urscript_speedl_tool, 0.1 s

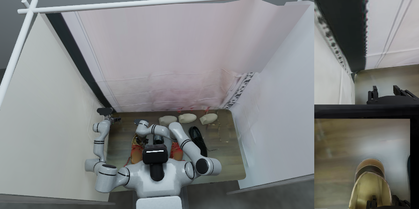R -138 1395 420, -9 100 1, 99 9 -5, 41. L -336 1308 585, 4 83 55, 100 -1 -7, 42. Camera 1459, -2 88 47, 100 2 0

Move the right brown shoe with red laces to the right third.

speedl(in_tool([-0.003, 0.000, 0.000, -0.01, 0.00, 0.03]), a=5) # right
rq_move(255) # right
speedl(in_tool([0.000, 0.000, 0.000, 0.00, 0.00, 0.00]), a=5) # left
rq_move(96) # left
